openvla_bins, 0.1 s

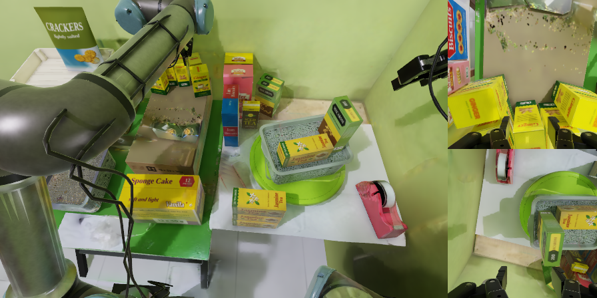R 385 -138 477, -5 16 99, -98 17 -8, 57. L -167 -314 833, 3 41 91, -100 0 3, 51. Camera 771, -4 -53 -85

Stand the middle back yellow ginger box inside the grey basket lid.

128 128 128 128 128 128 165 127 129 128 128 128 129 148
